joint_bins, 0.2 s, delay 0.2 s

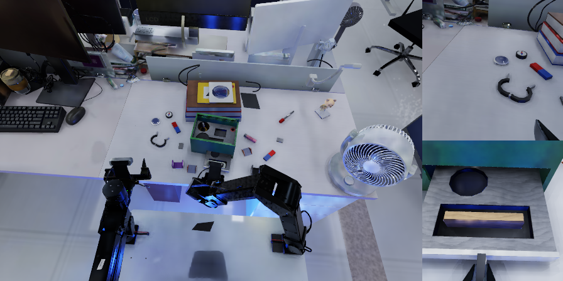R joints 68 114 56 -11 55 66, 260 -10 16, 82 -10 -57, -12 -99 0, 6. L joints 4 1 0 -9 0 -2, 243 315 117, 97 6 -23, 8 -100 4, 88. Camera -137 9 932, 52 1 -85, 5 -100 2

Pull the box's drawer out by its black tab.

134 128 129 119 130 138 0 128 128 128 128 128 128 255
